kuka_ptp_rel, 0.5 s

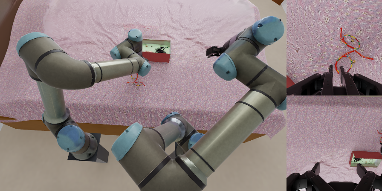R joints 45 -127 112 -95 -71 -41, 371 -362 411, 47 1 -88, -2 100 1, 87. L joints 49 -70 106 -126 -90 -80, 513 35 72, 0 0 -100, -63 77 0, 18. Camera -159 -45 1004, 46 2 -89, 6 -100 0

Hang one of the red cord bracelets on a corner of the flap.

L: PTP_REL {A1 0.08, A2 1.85, A3 0.84, A4 -2.68, A5 0.00, A6 0.08}
L: GRIP(18.0)
